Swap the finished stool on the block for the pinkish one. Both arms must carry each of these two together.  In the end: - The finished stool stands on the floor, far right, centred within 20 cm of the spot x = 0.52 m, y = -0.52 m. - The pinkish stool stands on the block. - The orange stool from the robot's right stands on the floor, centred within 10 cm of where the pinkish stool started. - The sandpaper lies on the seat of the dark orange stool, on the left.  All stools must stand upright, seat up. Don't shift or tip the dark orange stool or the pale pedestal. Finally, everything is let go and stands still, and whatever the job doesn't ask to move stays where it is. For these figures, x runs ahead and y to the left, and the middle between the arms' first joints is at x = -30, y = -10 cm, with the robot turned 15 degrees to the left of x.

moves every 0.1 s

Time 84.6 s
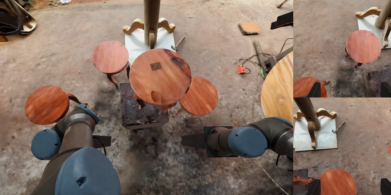C573 R615595345499587549600501500087 L384596345500588547600500502087

R500500500500500500460
R500500500500500500460
R500500500500500500460
R500500500500500500460
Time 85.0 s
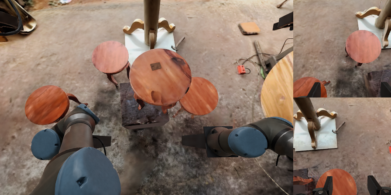C573 R615595345499587549600501500049 L384596345500588547600500502087

R500500500500500500460
R500500500500500500468
R500500500500500500483
hold
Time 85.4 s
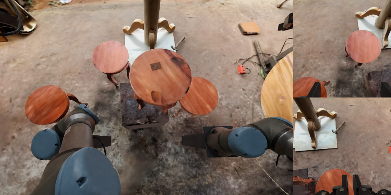C573 R615595345499587549600501500012 L384596345500588547600500502087

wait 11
R498503500499499500500
R494510498496497500500
R487522495492493501500
R480535491488489502500
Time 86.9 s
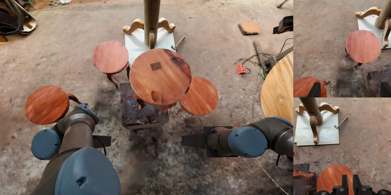C573 R612600344496590543600502506012 L384596345500588547600500502087

R474545487485485504500
R470552481482482506500
R465556475479480508500
R461558469477478511500
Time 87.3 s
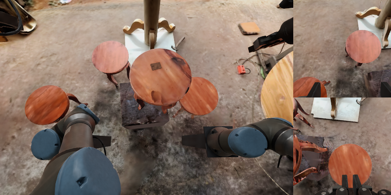C573 R603616338483596523596511524012 L384596345500588547600500502087

R458557463476478514500
R457553458476478518500
R456546454476480522500
R455538454476483526500
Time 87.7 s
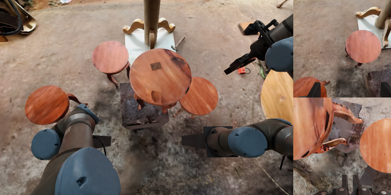C573 R585637321458589481578546542012 L384596345500588547600500502087

R455529455477487529500
R455521460478491531500
R458513467481496533500
R460507477483501533500
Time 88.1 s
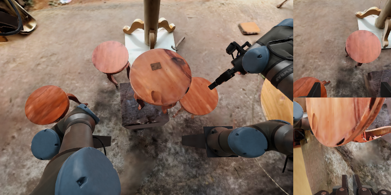C573 R569645307431558456548582532012 L384596345500588547600500502087

R464502487485507532500
R468501497487512530500
R474502506489516527500
R480506515492520524500
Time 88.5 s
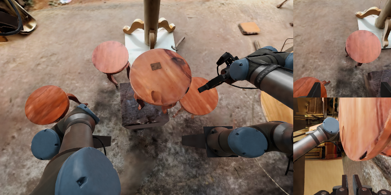C573 R557645306410521462517598512012 L384596345500588547600500502087

R486510521493522520500
R492515525495524515500
R497519527496524510500
R502523526496524507500
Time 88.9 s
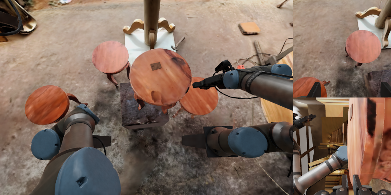C573 R554650314401502486502600504012 L384596345500588547600500502087

R506525525497523504500
R508526521498520501500
R509525517498517499500
R509522513498513498500
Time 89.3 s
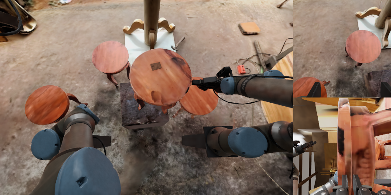C573 R557660322401500514500600500012 L384596345500588547600500502087

R507517509499510498500
R505510506500506498500
R502505502500503499500
hold
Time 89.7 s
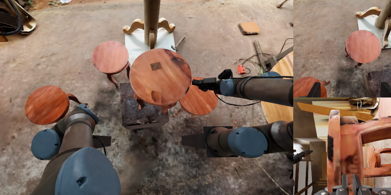C573 R559663324402502522502600500012 L384596345500588547600500502087

hold
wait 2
L501500501
L506502504499500498500
L512503509498499497500
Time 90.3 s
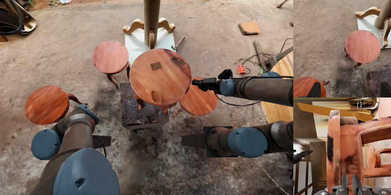C573 R559663324402502522502600500012 L384597345500588547600499502087

L520505514497499495500
L527507518495499494500
L534510521494499492500
L542513523492498492500
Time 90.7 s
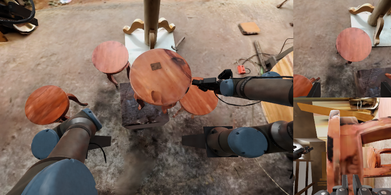C573 R559663324402502522502600500012 L395600352507591541599490504087

L550515523492497492500
L558517524490497493500
L565520523490497494500
L573524520488497495500
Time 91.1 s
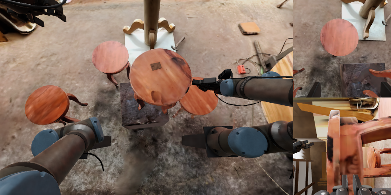C573 R559663324402502522502600500012 L417607360514595529598482509087

L579527515488497497500
L585528510488496498500
L589530504489496500500
L592532497489496501500
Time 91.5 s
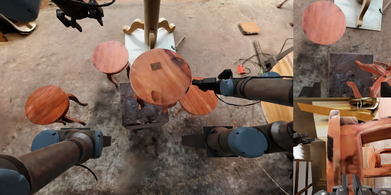C573 R559663324402502522502600500012 L443616364515597517597482516087

L592534490490497503500
L591535483491497504500
L587534476493497505500
L581533471494497506500
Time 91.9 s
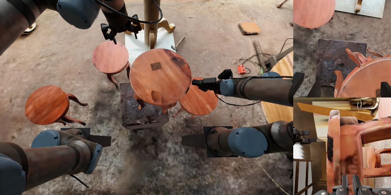C573 R559663324402502522502600500012 L480630357509599505597490522087

L574531468495497506500
L565529468496497506500
L555526469497498505500
L544521472498498504500
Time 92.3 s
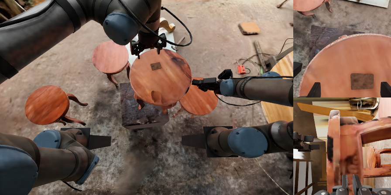C573 R559663324402502522502600500012 L503640345502600500597498526087

L533516478499499503500
L520509487
L509504495
L502501499
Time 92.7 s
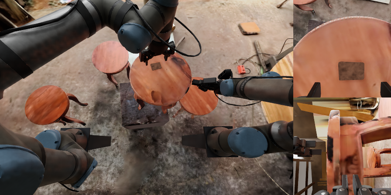C573 R559663324402502522502600500012 L510644340500600500596500526087

hold
hold
hold
R500500500500500500540 L501506501500500500475
R500500500500500500540 L502512502500500500475
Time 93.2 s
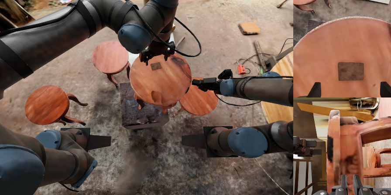C573 R559663324402502522502600500020 L510645341500600500596500526079

R500500500500500500540 L501512502500500500476
R494500502500500500540 L501507501500500500491
R489499504500500500540 L500504500
R485499506500500500537 L501504500
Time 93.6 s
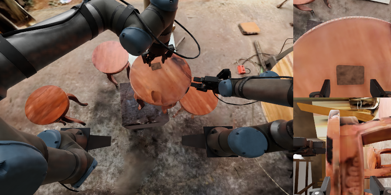C573 R557663325402502522502600500061 L510647341500600500596500526062

R486498506500501500526 L500505500
R487499505500501500514 L501504501
R488498504 L500504501
R490499503 L500504501
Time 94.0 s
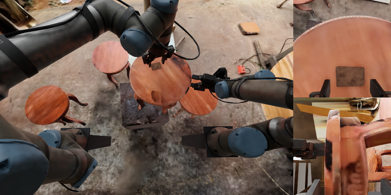C573 R552663327403502523502600500087 L510649341500600500596500526062

R491499503 L500503501
R495499503 L500502500
R495499502 L500502500
R494499502 L500503501
